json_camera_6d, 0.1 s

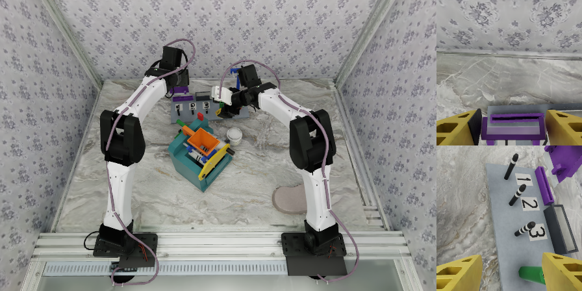R 2 -156 936, -70 9 71, 7 -98 19, 46. L -170 -277 969, -4 -30 95, 100 -6 2, 49. Camera 855, -1 -50 -86
{"right": {"position": [0.002, -0.156, 0.936], "rotation": [-0.715, -0.178, -0.676, 0.067, -0.980, 0.187], "gripper": 0.046}, "left": {"position": [-0.170, -0.277, 0.969], "rotation": [-0.052, -0.953, -0.299, 0.998, -0.062, 0.022], "gripper": 0.049}}

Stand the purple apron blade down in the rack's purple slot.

{"right": {"position": [0.002, -0.156, 0.936], "rotation": [-0.715, -0.178, -0.676, 0.067, -0.980, 0.187], "gripper": 0.046}, "left": {"position": [-0.164, -0.283, 0.977], "rotation": [-0.052, -0.939, -0.341, 0.997, -0.071, 0.044], "gripper": 0.007}}
